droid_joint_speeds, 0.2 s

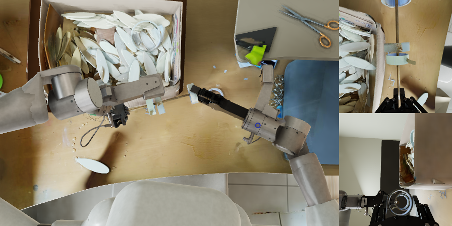R joints -17 35 -8 -108 106 46 10, 345 -60 168, 40 91 -4, 2 -5 -100, 50. L joints 66 125 -59 -131 -89 58 -3, 292 118 168, 7 -25 -96, -96 -29 0, 4. Camera 106 1 1105, 19 1 -98, 3 -100 0

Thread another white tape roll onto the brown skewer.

[-0.01, -0.30, -0.35, -0.06, -0.35, -0.26, -0.07, 0.60, 0.00, 0.00, 0.00, 0.00, 0.00, 0.00, 0.00, 1.00]
